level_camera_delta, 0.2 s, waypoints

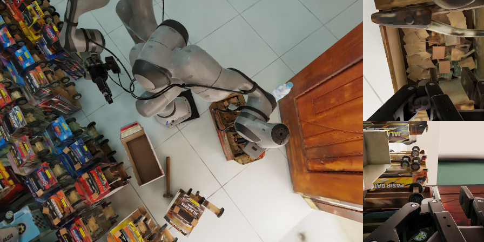R -326 911 299, 44 -5 -90, -3 -100 4, 29. L 322 1008 127, -1 100 7, 99 0 14, 34. Camera 1229, 1 98 21, 100 -1 0

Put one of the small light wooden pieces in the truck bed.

R500500500500500500501 L502530501499500499500
